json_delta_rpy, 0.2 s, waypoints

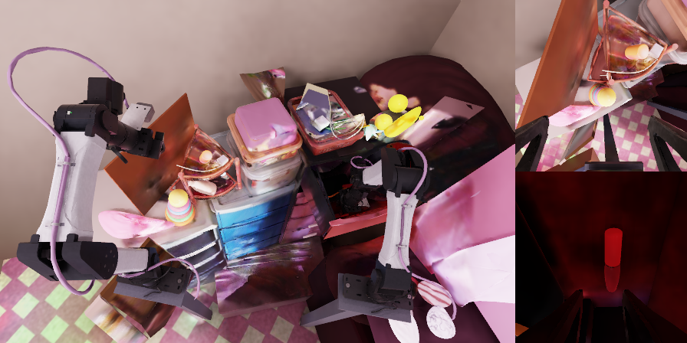R 351 -318 51, -2 18 -98, -97 -23 -2, 35. L 282 347 515, 46 -5 -89, -14 -99 -2, 90. Camera -149 28 1092, 54 1 -84, 6 -100 2

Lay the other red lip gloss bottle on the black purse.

{"right": {"position": {"x": -1.5, "y": 0.4, "z": -6.7}, "rotation": {"roll": -1.4, "pitch": 0.8, "yaw": 2.0}, "grip": 0.40}, "left": {"position": {"x": 0.0, "y": 0.0, "z": 0.1}}}
